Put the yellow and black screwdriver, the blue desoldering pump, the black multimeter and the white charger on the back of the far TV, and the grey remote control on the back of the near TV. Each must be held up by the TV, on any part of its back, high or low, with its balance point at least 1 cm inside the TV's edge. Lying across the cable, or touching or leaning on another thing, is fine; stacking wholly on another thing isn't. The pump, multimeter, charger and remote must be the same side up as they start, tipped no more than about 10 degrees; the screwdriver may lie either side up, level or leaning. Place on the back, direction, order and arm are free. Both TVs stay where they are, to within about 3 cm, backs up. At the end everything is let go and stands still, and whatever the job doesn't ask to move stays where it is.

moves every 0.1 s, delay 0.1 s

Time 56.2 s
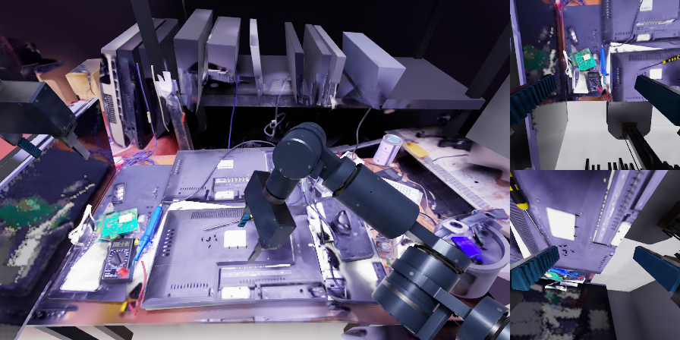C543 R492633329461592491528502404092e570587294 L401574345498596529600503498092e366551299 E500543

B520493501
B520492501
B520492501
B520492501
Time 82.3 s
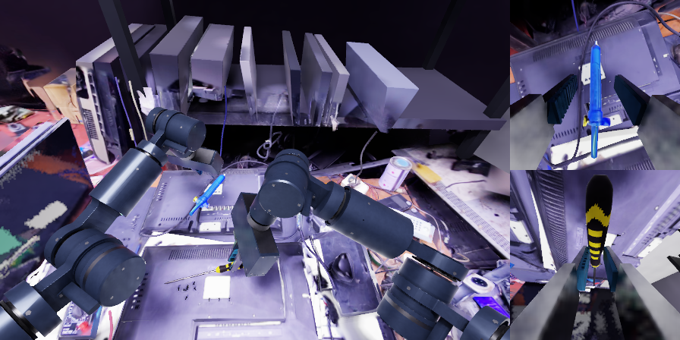C543 R485642318462592491524500403017e571594293 L459640395514590542595500469043e430587298 E500543

R509506510500512496490e504502501
R511507511499515496490e504501501
R512507513499517496490e505501502
R514507514500518495490e505501502
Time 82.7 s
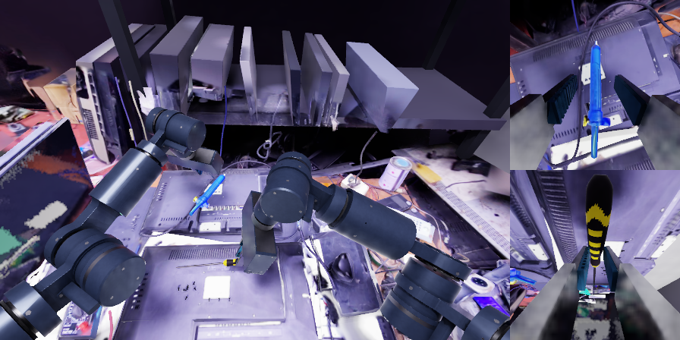C543 R489645322466594497504498400017e573595293 L459640395514590542595500469043e430587298 E500543

R515507515500520495490e506501502
R516507515500521496490e506501502
R517507516501522496490e507502501
R517507516502522496490e507502501
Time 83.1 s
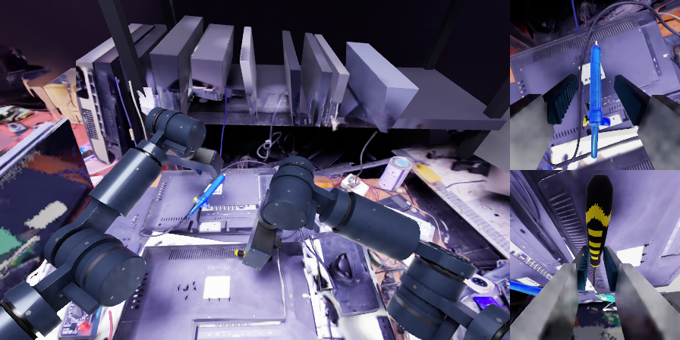C543 R496648329473596507472499404017e575595294 L459640395514590542595500469043e430587298 E500543

R517507516502523497490e507502501
R518507516502524498490e508502501
R518506516502523498490e508502502
R517505516503523499490e507501501
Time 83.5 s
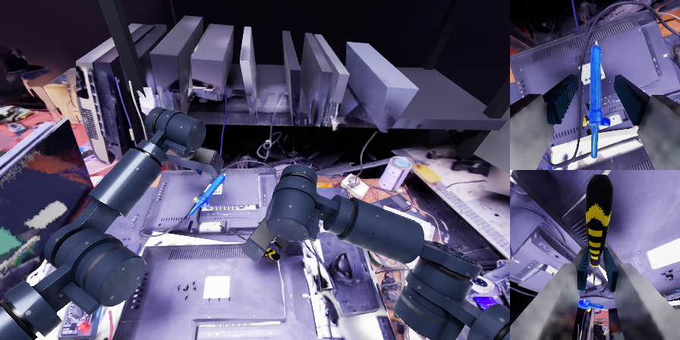C543 R503651336481597517440502420017e578596295 L459640395514590542595500469043e430587298 E500543

R517504515503523500490e508502501
R516504513503522500490e507502501
R516504512504521501490e507502501
R515503512504520501490e508502501
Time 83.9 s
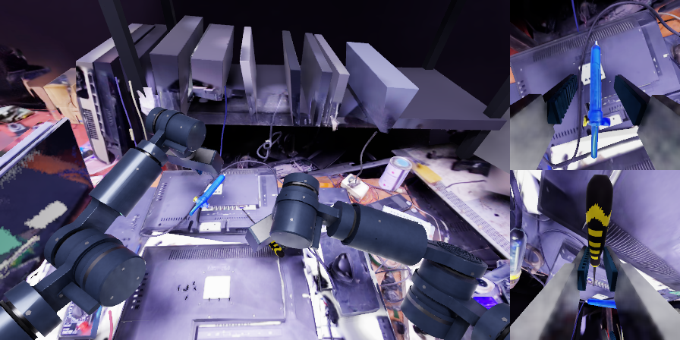C543 R510652342489596527416505446017e581597295 L459640395514590542595500469043e430587298 E500543

R514503512504519501490e506501501
R513502510504517502490e506502500
R512502509504515502490e507503500
R511501508504514502490e506501500
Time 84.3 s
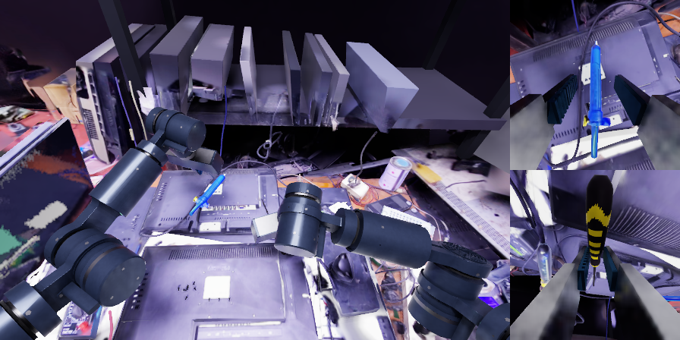C543 R516653347494594535404505472017e584598295 L459640395514590542595500469043e430587298 E500543

R509501507503513502490e505501501
R508501505503510502490e504501500
R506501504502508502490e504501500
R505501503501506501490e502501500
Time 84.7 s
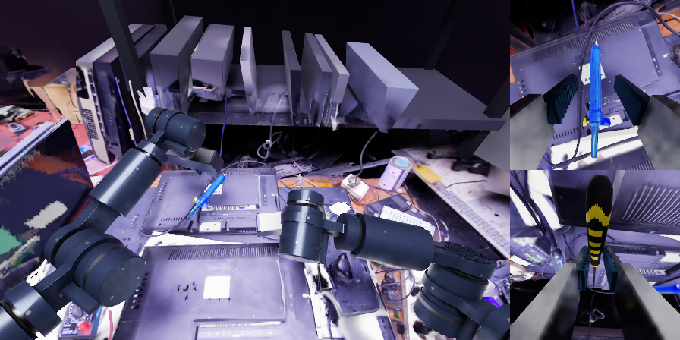C543 R519654349498592539401502490017e585598296 L459640395514590542595500469043e430587298 E500543

R502500502501503501490e501500500
Re501500500
hold
hold
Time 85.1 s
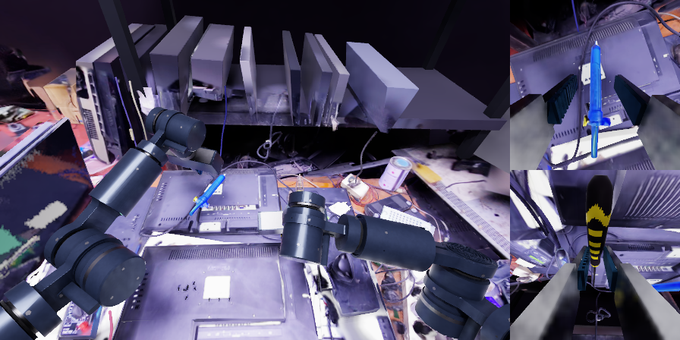C543 R521654350498591540400501494017e586598296 L459640395514590542595500469043e430588298 E500543

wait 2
L499500500e500503499
L497500499501501500500e500506497
L496500498502501501500e500511495
L492500498503501502500e499513494
L488499497503502502500e499516492
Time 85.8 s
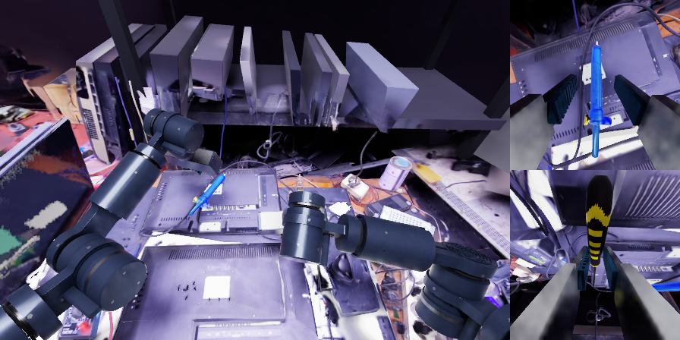C543 R520654350498591540400501494016e586598296 L458640394514589543595501468043e430590296 E500543

L484500495503501502500e499519490
L481501493504501502500e499522488
L475502490504500502500e499525485
L469502487504499503500e499526483
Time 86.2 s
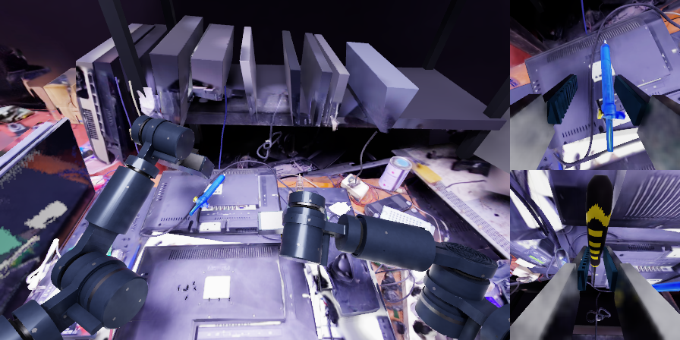C543 R520654350498591540400501494016e586598296 L451639392512587549594506466043e430599292 E500543

L464503483504498504500e499527481
L458504478503497504500e499528478
L453506472503496504500e499528476
L450507468502495504500e499527474
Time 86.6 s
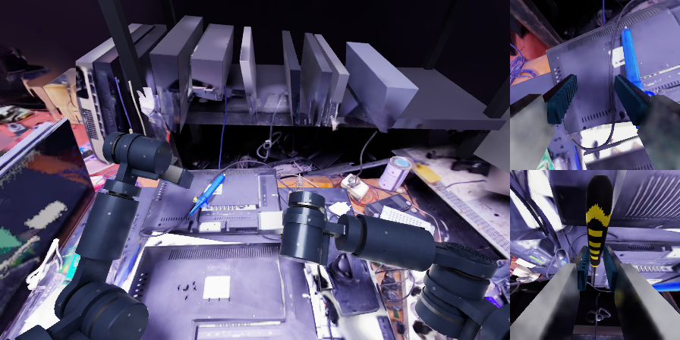C543 R520654350498591540400501494016e586598296 L435639385506584554594513470043e430610283 E500543

L446509460501494504500e499526472
L443509454501493505500e499525470
L442511448500492505500e499523468
L443511443498491504500e498521469
